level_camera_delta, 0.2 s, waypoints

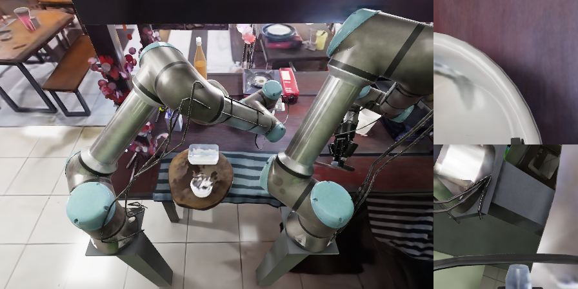R 494 767 520, -27 50 -82, -26 79 56, 20. L 215 837 823, -1 94 34, 0 34 -94, 3. Camera 901, 0 78 63, 100 0 0

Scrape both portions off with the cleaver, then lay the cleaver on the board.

R500500500500500500480 L486428475500500500497
